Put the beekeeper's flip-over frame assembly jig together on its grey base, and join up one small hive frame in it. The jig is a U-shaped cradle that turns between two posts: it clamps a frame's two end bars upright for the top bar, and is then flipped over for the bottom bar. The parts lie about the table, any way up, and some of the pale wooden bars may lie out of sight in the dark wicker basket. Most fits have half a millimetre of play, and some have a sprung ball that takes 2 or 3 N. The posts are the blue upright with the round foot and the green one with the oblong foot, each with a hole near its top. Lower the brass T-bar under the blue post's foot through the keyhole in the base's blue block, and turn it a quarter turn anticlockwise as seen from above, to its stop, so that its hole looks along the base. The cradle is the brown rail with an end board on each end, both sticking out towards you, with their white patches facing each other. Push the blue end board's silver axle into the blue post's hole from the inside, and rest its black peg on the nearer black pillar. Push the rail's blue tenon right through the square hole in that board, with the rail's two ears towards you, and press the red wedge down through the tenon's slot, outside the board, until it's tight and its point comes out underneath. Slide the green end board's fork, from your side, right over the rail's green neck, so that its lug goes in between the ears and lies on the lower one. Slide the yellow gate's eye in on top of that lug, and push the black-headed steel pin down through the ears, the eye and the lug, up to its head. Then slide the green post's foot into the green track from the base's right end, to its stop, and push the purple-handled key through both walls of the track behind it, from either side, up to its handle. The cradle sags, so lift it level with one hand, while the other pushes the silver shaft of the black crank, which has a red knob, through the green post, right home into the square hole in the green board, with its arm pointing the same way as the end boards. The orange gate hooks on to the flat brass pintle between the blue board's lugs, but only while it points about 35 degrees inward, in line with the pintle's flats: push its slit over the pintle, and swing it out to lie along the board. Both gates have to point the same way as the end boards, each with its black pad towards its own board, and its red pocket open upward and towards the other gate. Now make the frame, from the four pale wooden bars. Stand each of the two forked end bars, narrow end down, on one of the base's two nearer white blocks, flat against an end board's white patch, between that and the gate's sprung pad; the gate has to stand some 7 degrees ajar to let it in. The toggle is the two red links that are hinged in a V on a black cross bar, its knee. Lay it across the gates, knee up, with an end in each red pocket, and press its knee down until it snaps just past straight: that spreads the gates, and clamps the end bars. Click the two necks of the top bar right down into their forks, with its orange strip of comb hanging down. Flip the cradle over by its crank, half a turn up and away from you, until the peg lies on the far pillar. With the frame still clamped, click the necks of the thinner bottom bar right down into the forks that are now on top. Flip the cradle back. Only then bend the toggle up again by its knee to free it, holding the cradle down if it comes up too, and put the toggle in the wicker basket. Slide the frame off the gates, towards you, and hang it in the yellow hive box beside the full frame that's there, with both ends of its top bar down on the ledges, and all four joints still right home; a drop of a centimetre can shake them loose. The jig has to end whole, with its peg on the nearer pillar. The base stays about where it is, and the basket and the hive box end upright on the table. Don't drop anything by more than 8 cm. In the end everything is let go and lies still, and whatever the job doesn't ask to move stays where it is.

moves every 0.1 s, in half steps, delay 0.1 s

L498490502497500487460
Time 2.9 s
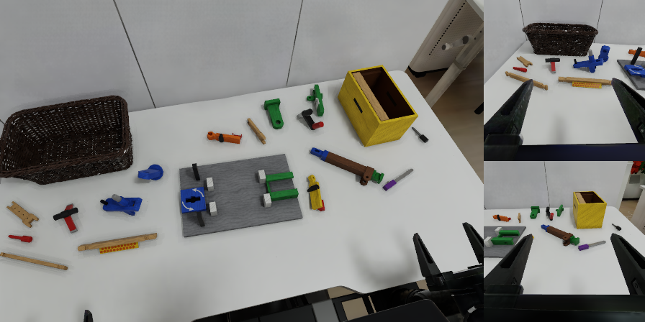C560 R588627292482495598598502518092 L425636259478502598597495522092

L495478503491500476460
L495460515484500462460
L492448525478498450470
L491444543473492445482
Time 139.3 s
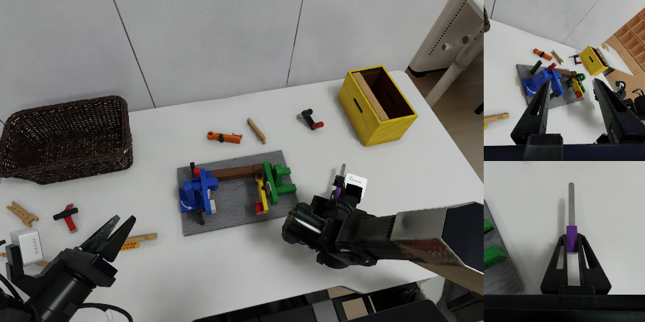C560 R554657321526551582595502469012 L455611292544515589573437474050

R413522419500444498490
R424524418500448498490
R444520430500456498490
R457518445502464498490
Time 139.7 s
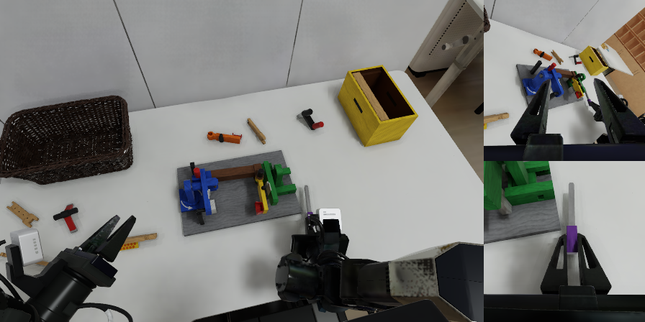C560 R538660307496550586600502504012 L455611292544515589573437474050

R473512472502478498490
R482510488500486498490
R491506504500494498490
R497504512
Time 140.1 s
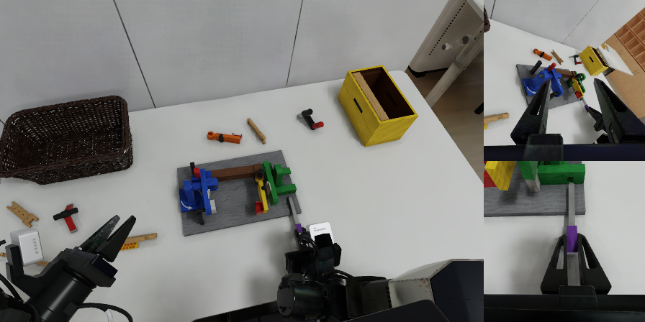C560 R532662302483549585598502519012 L455611292544515589573437474050

R500504508
R503504505
R502504500
R502504500
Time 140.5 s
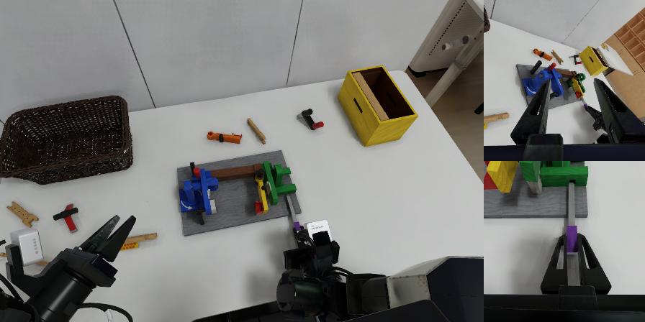C560 R532662304483549585598501519012 L455611292544515589573437474050

R502504498
R502504498
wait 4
R500498502498500502490
R499496504497500503490
R498496510
R499498512
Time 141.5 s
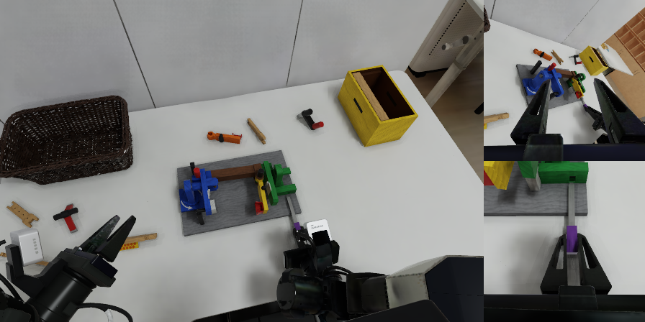C560 R532663304483550585598501520012 L455611292544515589573437474050

R500498510
R500498508
R498498510
R498498510
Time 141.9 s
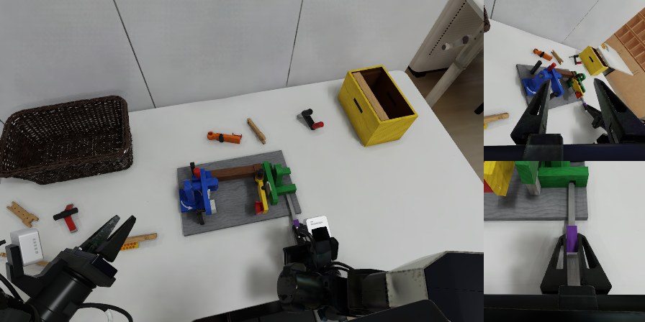C560 R532662305482550585598502519012 L455611292544515589573437474050

R497498514
R497498516
R497498516
R497500514
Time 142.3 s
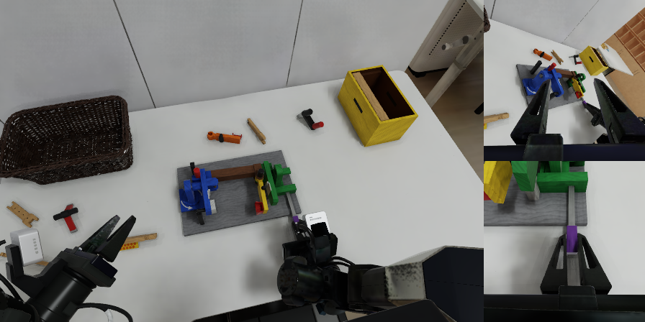C560 R532662308482550585598502519012 L455611292544515589573437474050

R497498516
R497498516
R497498516
R495498515
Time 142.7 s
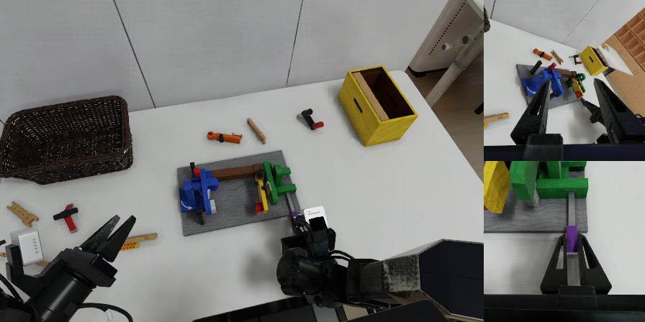C560 R531662310482550585598502519012 L455611292544515589573437474050

R495500515
R497500516
R497498516
R495498515
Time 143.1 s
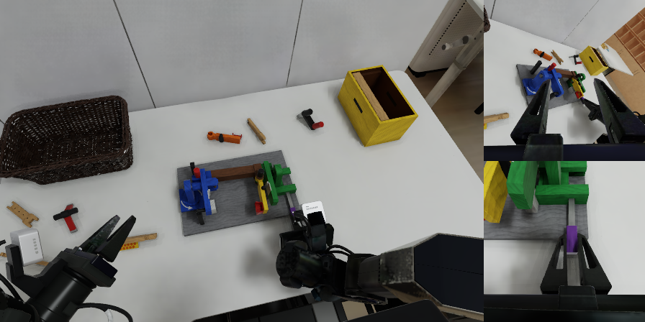C560 R531662313482550585598502519012 L455611292544515589573437474050

R497500516
R496500518
R497500516
R497500516
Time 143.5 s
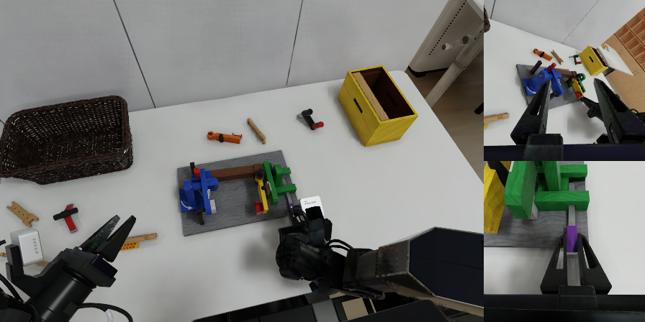C560 R530662315482550585598502519012 L455611292544515589573437474050

R497500516
R497500516
R497500516
R496500518
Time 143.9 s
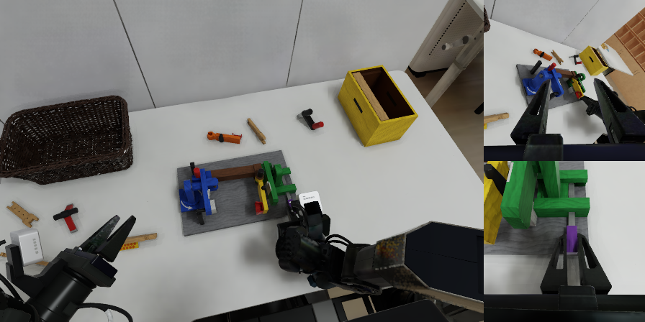C560 R530662318482550585598502519012 L455611292544515589573437474050

R497500516
R497500516
R496500518
R500500500
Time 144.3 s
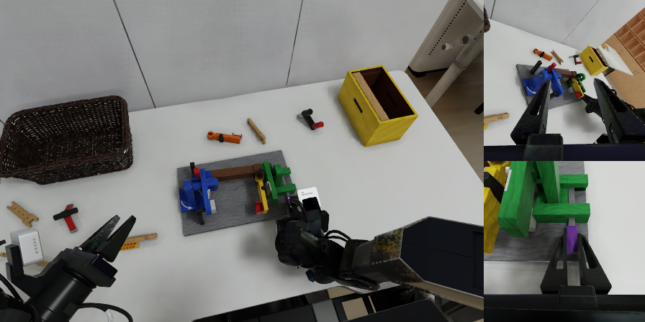C560 R529662320482550584598502520012 L455611292544515589573437474050

R500500500500500500490
hold
hold
R499498506
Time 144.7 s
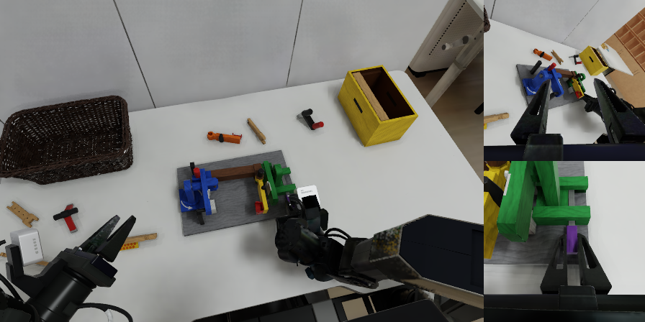C560 R529662321482550584598502519012 L455611292544515589573437474050

R495496511502504500490
R495498511
R495498511
R495498511
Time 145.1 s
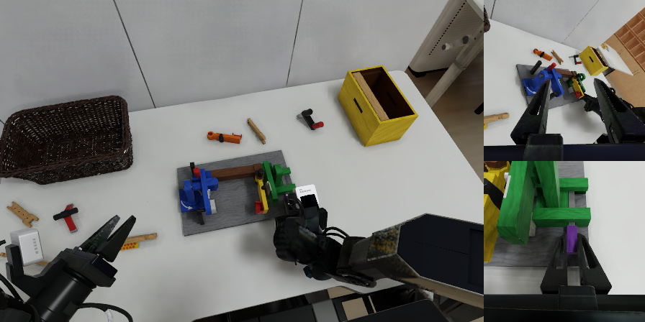C560 R529662321483550585598501519012 L455611292544515589573437474050

R497498514
R497498514
R497498512
R500500500500500500490
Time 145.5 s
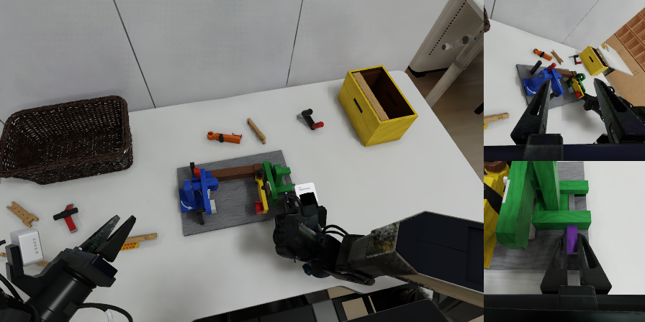C560 R529662322483550585598501519012 L455611292544515589573437474050

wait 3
R498498500500500500514
R498496498502500500511
R500486484502500500508
R503478468
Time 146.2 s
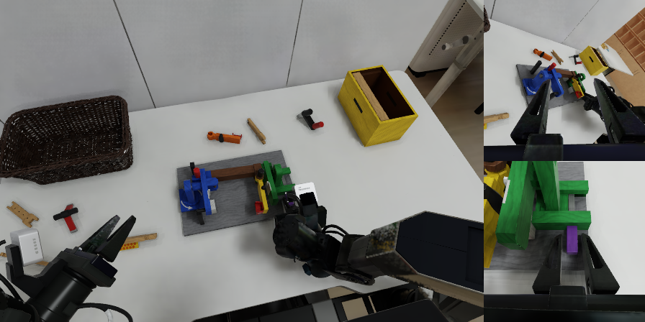C560 R529662322484551585598500518022 L455611292544515589573437474050

R502470462499498504500
R504466464499498506500
R516458500494504511500
R526452532488508518500
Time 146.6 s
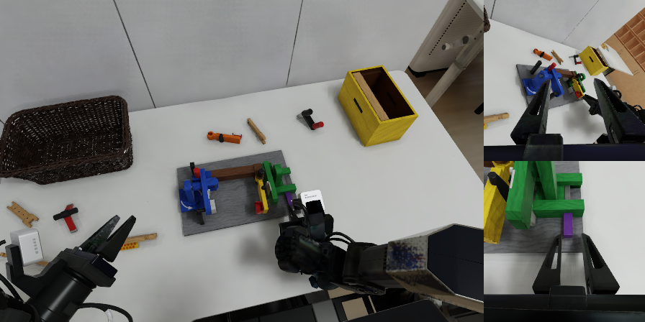C560 R531659316484553584598501518022 L455611292544515589573437474050

R538442568486514526507
R547440586485518530507
R539450611489518530500
R531464628494516527500
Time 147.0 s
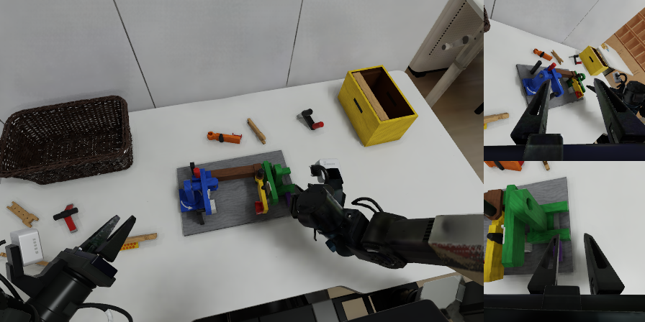C560 R536650328480560578598518511028 L455611292544515589573437474050

R527486637499516522500
R529508637500514516500
R534524632499510512500
R541530628500510510500
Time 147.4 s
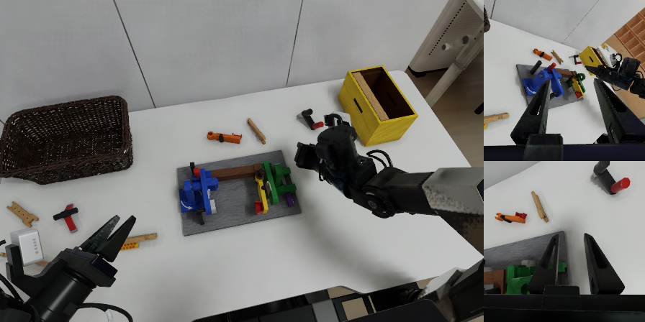C560 R539646353474556579594534506028 L455611292544515589573437474050

R545528610502510509500
R545528592503506507500
R537524564501504504500
R531518546
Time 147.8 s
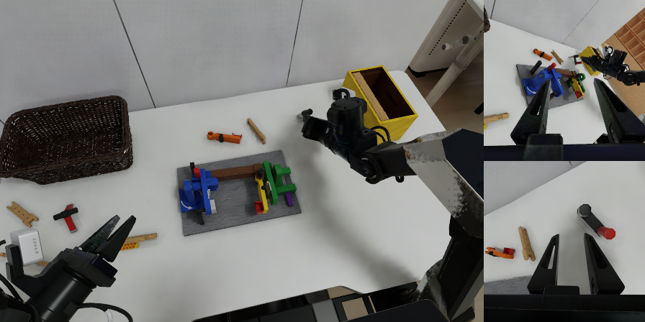C560 R545650372473552581591541504028 L455611292544515589573437474050

R514510521
R506502510
hold
hold
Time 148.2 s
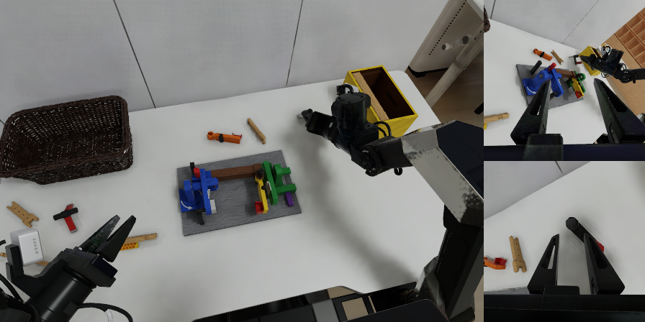C560 R548652376474553581591541502028 L455611292544515589573437474050

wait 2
R499508512502500502500
R497518524
R495526530
R494528529
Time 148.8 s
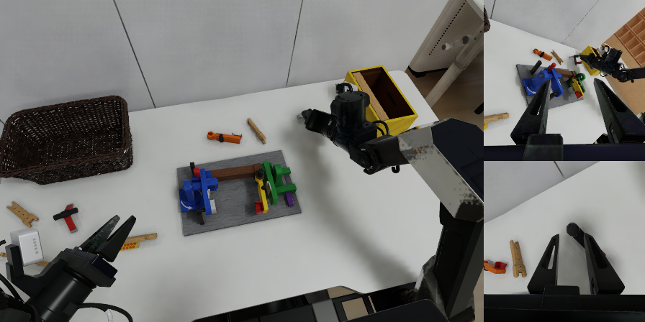C560 R547653379474551582591542503028 L455611292544515589573437474050

R493522523
R496518520
R498510510500500500478
R499504504500500500478
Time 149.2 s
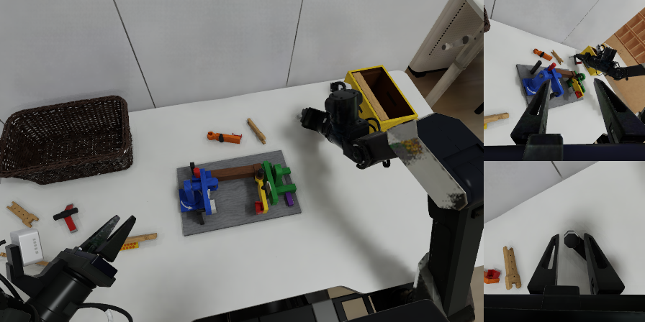C560 R546656383474552581591542503023 L455611292544515589573437474050

R500502502500500500489
R500502500500500500492
R500500500500500500492
R500502500500500500492
R500488500
R500474500
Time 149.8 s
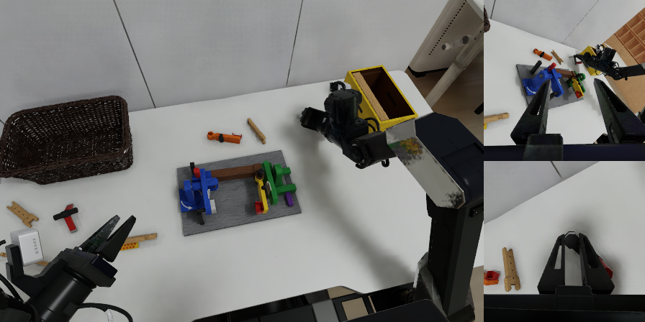C560 R546656383474552582591542503016 L455611292544515589573437474050

R500464498
R500456500
R500464502
R500478502
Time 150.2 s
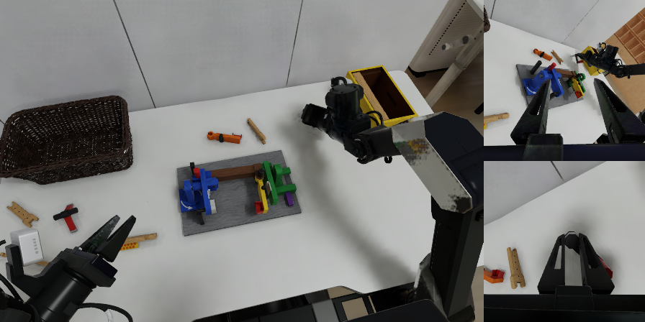C560 R546652383474553581591541502016 L455611292544515589573437474050

R500490500
R500494500
R500492500
R500492500
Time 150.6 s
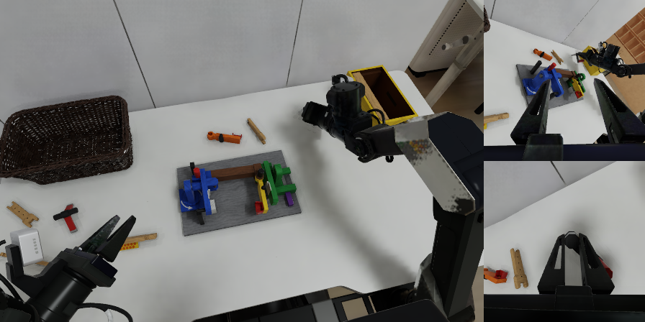C560 R546651383474553581591542502016 L455611292544515589573437474050

R500494500
hold
hold
hold
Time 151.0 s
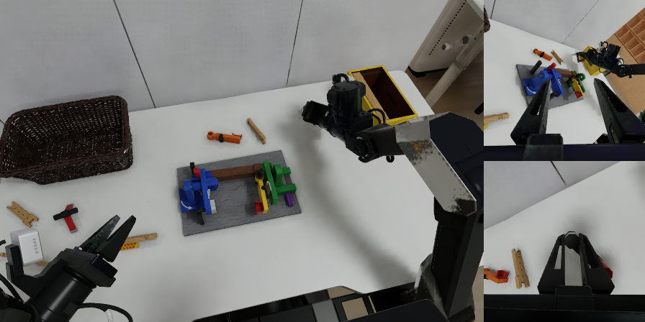C560 R546651383474552581591542503016 L455611292544515589573437474050

R497506487493498515490 L513498523497510516485
R492512472483496529490 L528498547495518532485
R493514457473496539490 L541502573491528543491
R493514449470496543490 L551508583489536549500
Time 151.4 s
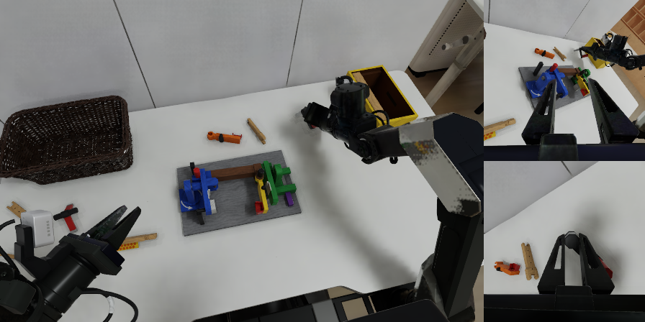C560 R544652380464554576584555501016 L458610298548524584580449468036

R496510446468498544490 L556516588492540547500
R494508441466498544490 L563524588492544545500
R495502438462498543490 L566538582492548543500
R496500436460496542490 L567546578493550539500
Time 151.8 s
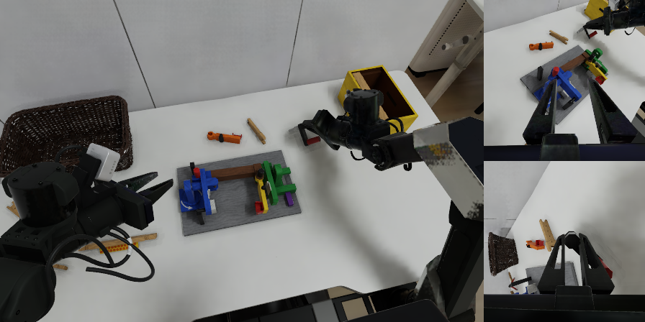C560 R542654368444556561561578486016 L469614313559546567580477445035

R497496432460498542490 L566558570494552536500
R497496430458498542490 L570566565497556532500
R498490428456498540490 L570578554498558528500
R501488431455498537490 L568584546497558524500
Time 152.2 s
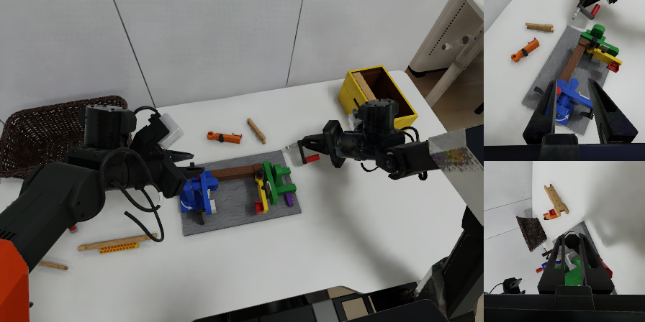C560 R540653354425551542536585461016 L481625326566563541557495418035

R502484433458496534490 L559580531496550518500
R502484435458496532490 L550572523497542512500
R498484444464498525490 L536554512498532508500
R496486452469498520490 L527538508499524504500
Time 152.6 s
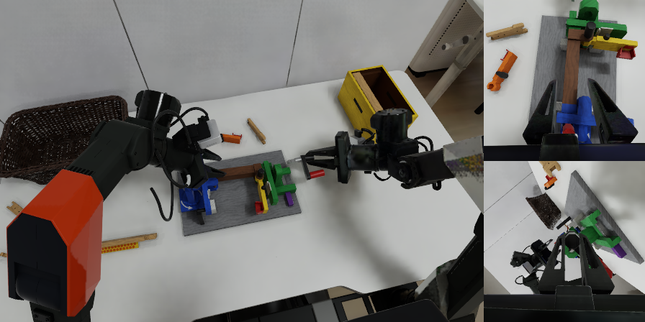C560 R539649341413541525517575436015 L491640331568571518526499403035

R484492470483498513490 L516518503500512502500
R477498483495500505490 L508508502
R482502490 L504502499
R490504490
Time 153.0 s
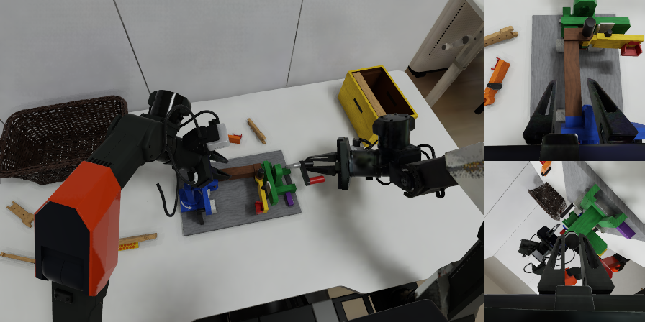C560 R537647336409537521511569429015 L494644332568572512519499402035

R495504495
R497504497
R497504497
R497504497
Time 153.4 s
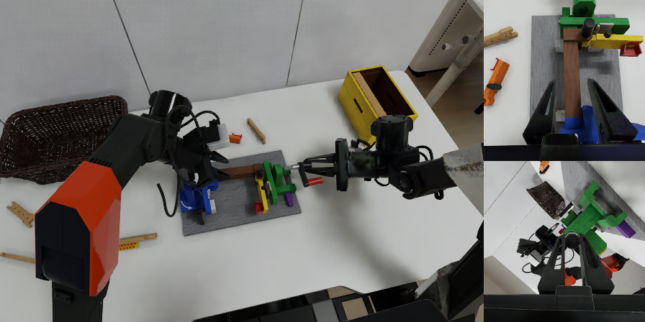C560 R536647336409537521511570429015 L494644331568572512518499402035

R498502498
hold
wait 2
L510510502
L518518504
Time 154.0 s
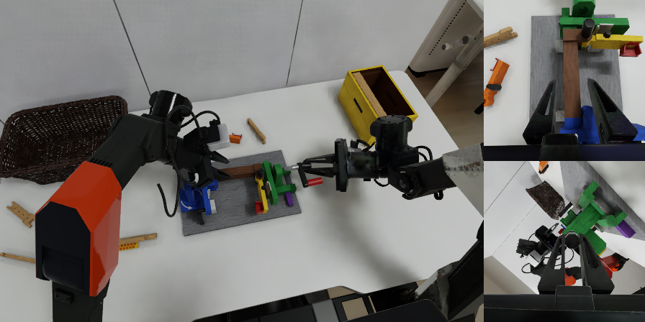C560 R536647336409537521512569429015 L494644332568572512518500402035

L516518501
L512520501
L510518502
L510516502
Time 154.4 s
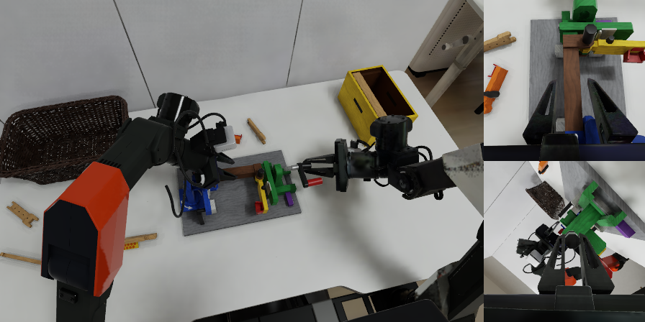C560 R536647335409537521512569429015 L497646332568572513518500402035

L510516502
L506514501
L506514499
L508514502
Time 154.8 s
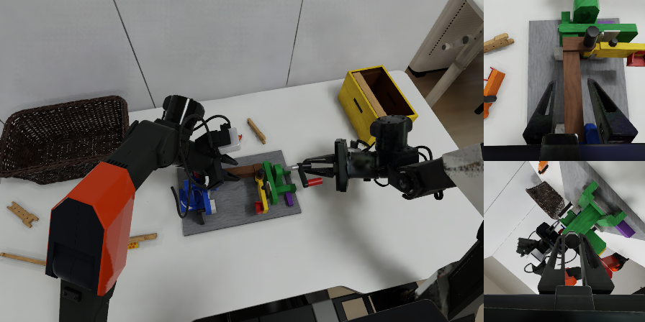C560 R536647335409537521512569429015 L499648332568572513518500402035

L508512502
L504510501500500502475
L500506500500500502475
L500504500500500502486
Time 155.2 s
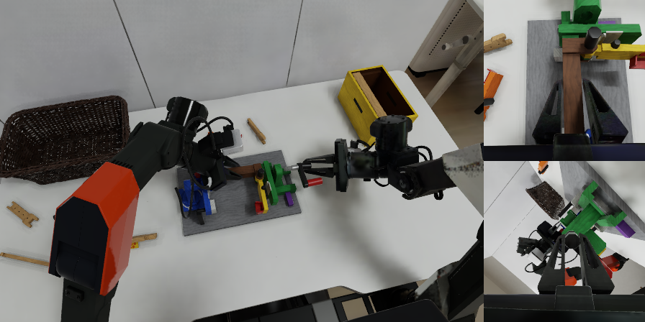C560 R536647335409537521512569429015 L500649333568572512518500402022

L500504500500500500490
L498504500500500500491
L498504500500500500491
hold
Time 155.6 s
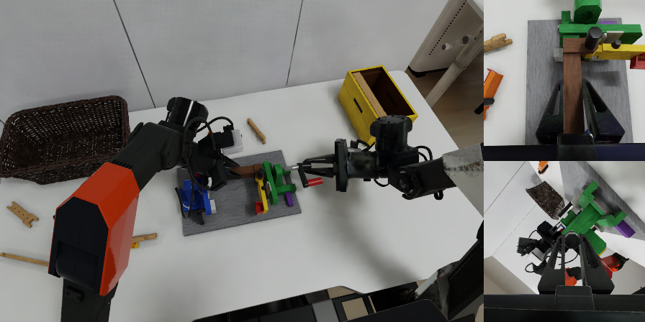C560 R536647335409537521512569429015 L500649333568572513518501402020

hold
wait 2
L500492502498498491490
L500482502498498483490
L500480502500498482490
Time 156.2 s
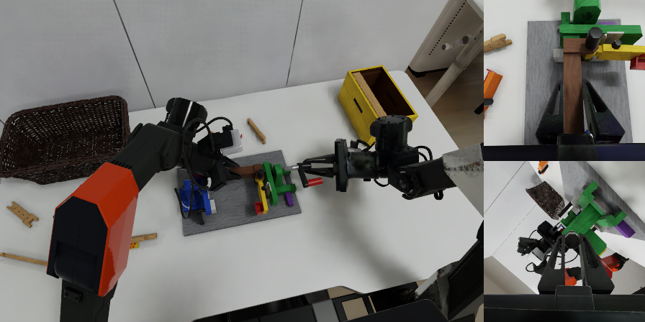C560 R536647335409537521512569429015 L500649332570570512518499402020

L500480502501498484490
L500486500502500490490
L500490502
L502492500
